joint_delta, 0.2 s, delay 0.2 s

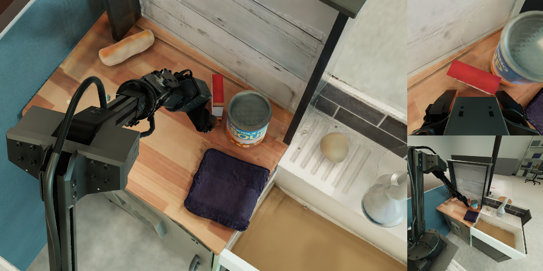R joints 17 29 24 -59 24 105, 373 53 24, 44 -25 -86, -56 -83 -4, 48. Camera 88 -124 825, 28 18 -94, 53 -85 0

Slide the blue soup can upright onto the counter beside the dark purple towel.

R530353585594529337501
